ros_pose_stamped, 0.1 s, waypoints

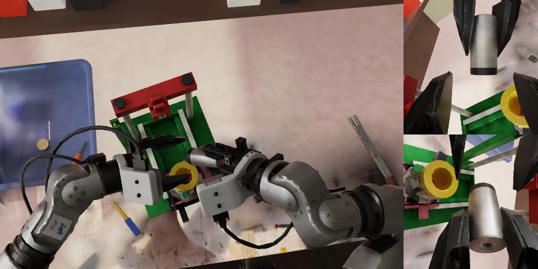R 266 -2 202, 45 62 -65, 72 18 67, 28. L 269 39 198, 24 -92 -32, -85 -3 -53, 55. Camera 107 22 899, 27 -3 -96, -9 -100 0
right_pose: {position: {x: 0.2658, y: -0.0025, z: 0.2016}, orientation: {x: 0.486, y: 0.767, z: 0.418, w: 0.026}}
right_gripper: {position: 0.0279}
left_pose: {position: {x: 0.2690, y: 0.0394, z: 0.1982}, orientation: {x: 0.468, y: -0.663, z: 0.546, w: 0.207}}
left_gripper: {position: 0.0554}

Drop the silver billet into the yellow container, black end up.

right_pose: {position: {x: 0.2660, y: -0.0026, z: 0.2016}, orientation: {x: 0.486, y: 0.768, z: 0.415, w: 0.025}}
right_gripper: {position: 0.0000}
left_pose: {position: {x: 0.2686, y: 0.0349, z: 0.1950}, orientation: {x: 0.465, y: -0.661, z: 0.548, w: 0.216}}
left_gripper: {position: 0.0539}
